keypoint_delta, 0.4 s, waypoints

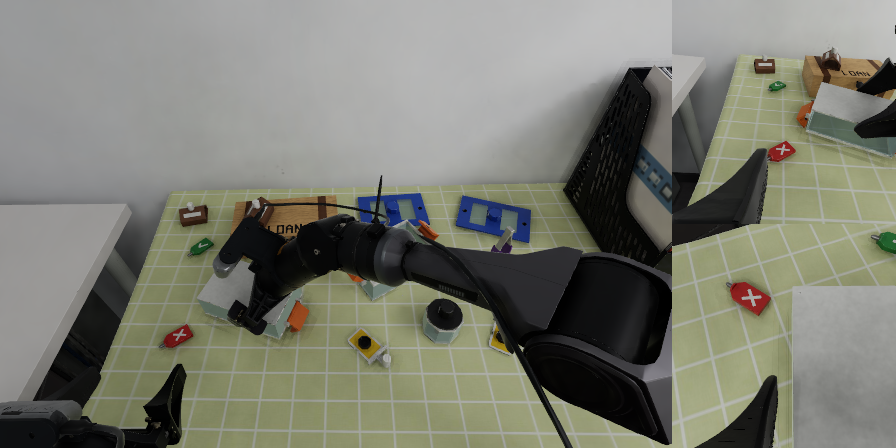R -145 500 321, -59 78 21, 35 1 94, 100. L -245 429 160, 6 33 94, 99 -10 -2, 100. Camera 567, -2 74 67, 100 3 0

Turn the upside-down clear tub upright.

R494508504498499503499497503
